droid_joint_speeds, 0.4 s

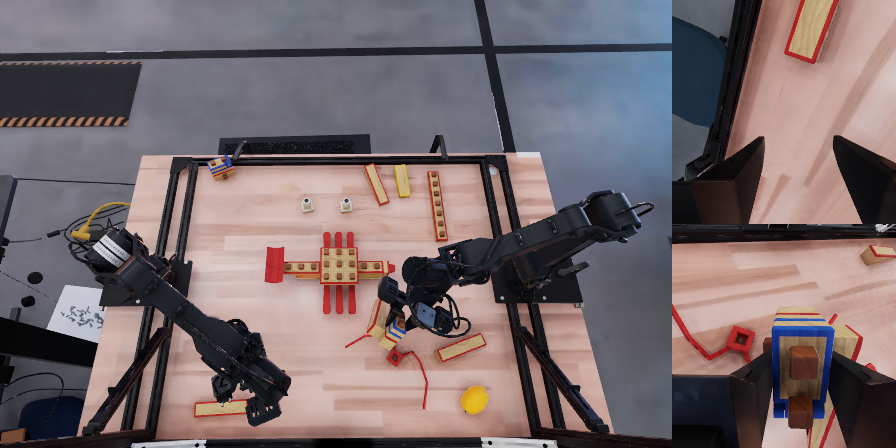R joints 12 82 46 -14 -21 -52, -135 -120 121, -48 51 -72, 40 85 34, 31. L joints -38 104 78 -50 9 120, -261 168 100, -27 -11 -96, 89 34 -29, 49. Camera -301 15 1024, 42 0 -91, -1 -100 0

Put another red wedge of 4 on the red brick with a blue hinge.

[0.00, 0.00, 0.00, 0.00, 0.00, 0.00, 1.00, -0.22, 0.15, 0.23, -0.31, -0.15, 0.11, 0.38]
